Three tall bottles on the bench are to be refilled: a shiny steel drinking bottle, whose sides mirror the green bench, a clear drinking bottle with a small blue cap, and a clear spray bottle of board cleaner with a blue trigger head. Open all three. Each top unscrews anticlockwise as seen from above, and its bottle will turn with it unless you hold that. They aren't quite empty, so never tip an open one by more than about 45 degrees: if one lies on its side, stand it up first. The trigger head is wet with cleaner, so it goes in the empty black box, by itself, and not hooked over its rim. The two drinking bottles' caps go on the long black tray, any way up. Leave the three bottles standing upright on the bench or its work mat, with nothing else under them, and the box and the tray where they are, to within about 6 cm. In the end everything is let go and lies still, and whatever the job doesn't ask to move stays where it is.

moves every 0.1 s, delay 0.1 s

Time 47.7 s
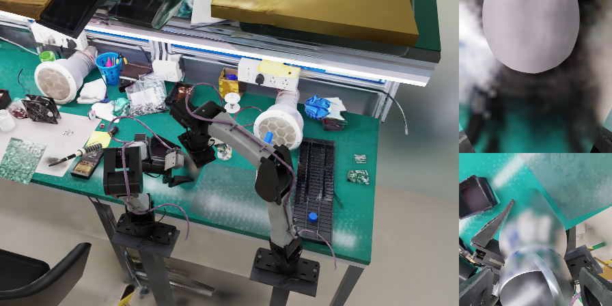C550 R471754460482595524554530422068 L468781470594533511501527404070

R503496501
R501498500
hold
hold
R501500500500500500460
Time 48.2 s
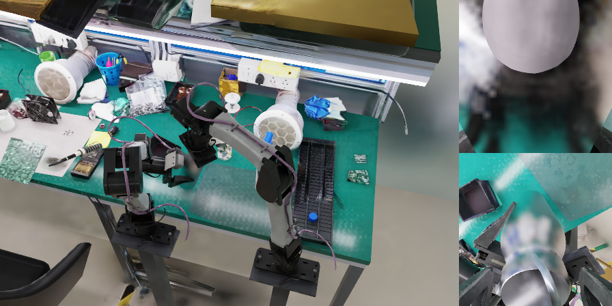C550 R472753460482595526553531421068 L468781470594533511501527404070

R500500500500499500460
R500500500500499500460
R500500499500499500460
R500500499500500500460
R500500499500500500460
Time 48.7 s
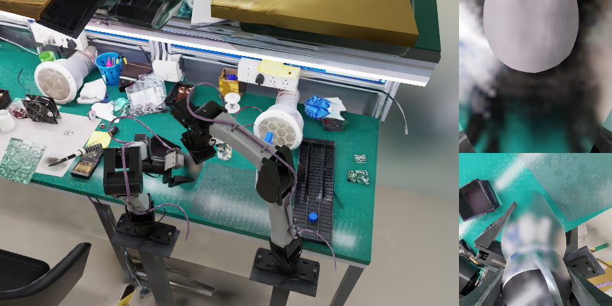C550 R472753460482595526553531421045 L468781470594533511501527404070

R500500500505476493490
R501500500509452486490
R501500500514432480490
R500500500516420477490
R499500500517415476490
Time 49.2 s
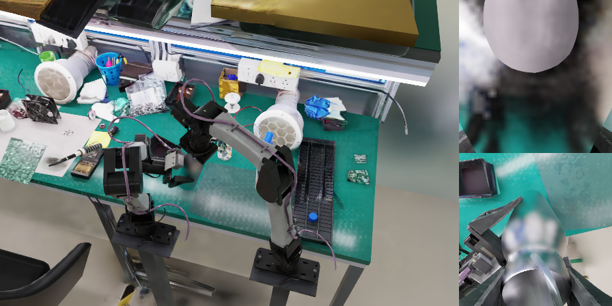C550 R472753460482595525588527460045 L468781469594533510502526403070

R499499501517413476490
R498497500517412476490
R497495500517412477490
R497494499517411477490 L500500502
R496494499516411477490 L500500503
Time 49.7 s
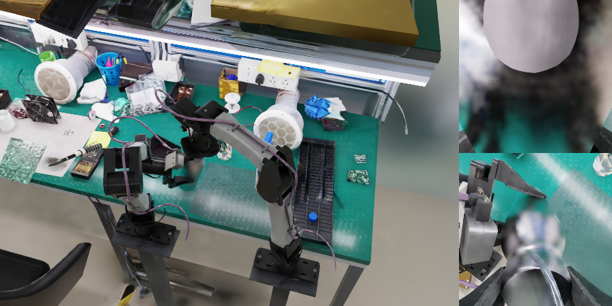C550 R474753461483595526581498559045 L468781469594533510502524403070

R496491498512435483490 L500500503
R496488497507459490490
R496491498503478496490
R495495498501488499490
R495500498499493499490
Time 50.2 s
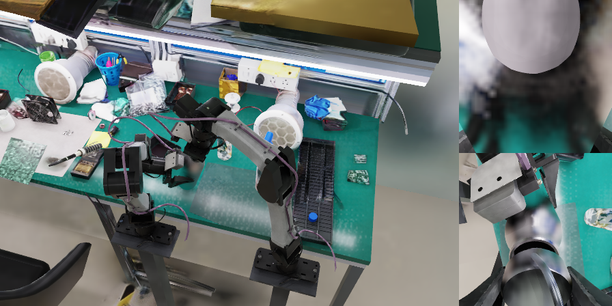C550 R474749461483595527539482590045 L468782470594533511502527404070

R494500499499496500490
R494500499499497501490
R493500500
R493502500
R494502500
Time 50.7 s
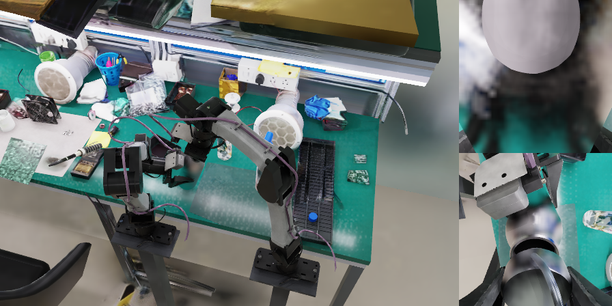C550 R474748460483595527536481591045 L468782470594533511501527404070

R495503500
R496503500
R496502500
R497500500
hold
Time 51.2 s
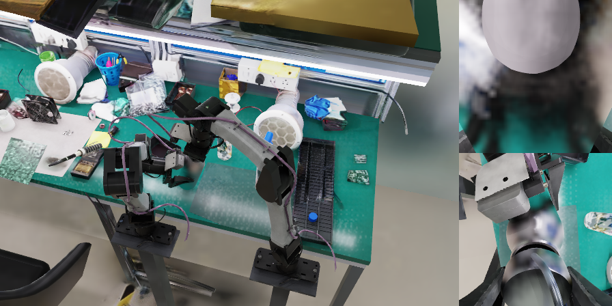C550 R473749461482595525536482592045 L468782470594533511501527404070

hold
hold
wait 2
R502490497
R504479494
R529477490497507501490 L500500500498500498490
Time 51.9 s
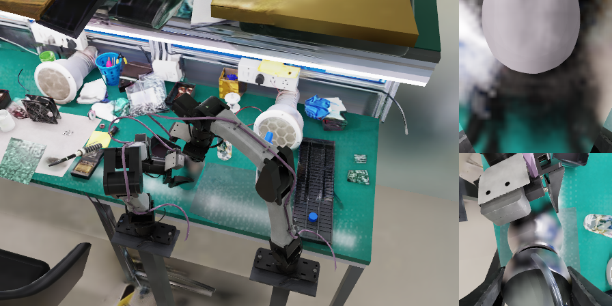C550 R472746461480594527535481592045 L468782470594533511501527404070

R556483485494513500490 L500500500496500497490
R581491481491520500490 L500501500495499495490
R594489480492525501490 L501499500495499494490
R594491477494527503490 L501498499495499493490
R590497475493527503490 L502497499495499492490
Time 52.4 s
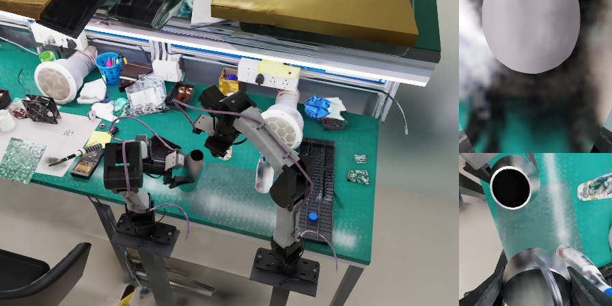C550 R498740457483595527556487582045 L468783470594532508502520402070

R586507474493528502490 L501497499495499492490
R584512474493529502490 L501496499495498492490
R579524481493531501490 L501496499495498492490
R576532488492532501490 L501496500496498491490
R567544502490529500490 L500497499495498491490
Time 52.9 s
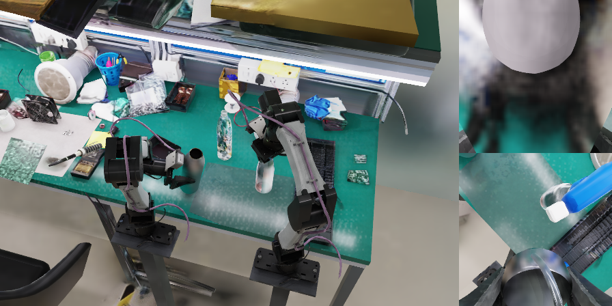C550 R534744451493596526587494549045 L469784470596528507503515401070

R560550515490527500490 L500497498494498492490
R553556524490523500490 L500496498495498493490
R551560527491521500490 L500495498496498493490
R551563523491519500490 L500495498496497493490
R552564518492518500490 L500496498496497493490
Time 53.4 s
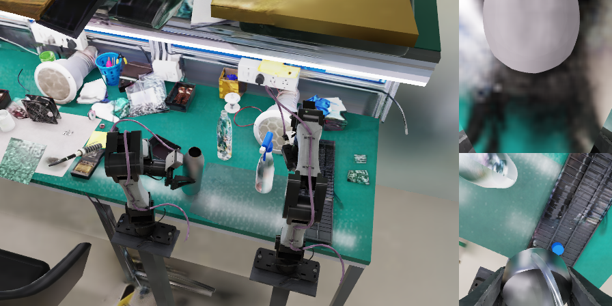C550 R557766459499599510599500516045 L469784470597524506504510401070

R551566509492517500490 L500497498495497492490
R550568501492517500490 L500498496493498492490
R539566496493513499490 L500500495491497491490
R528563494495509499490 L500501495490497491490
R515553494498504498490 L499499496493497491490
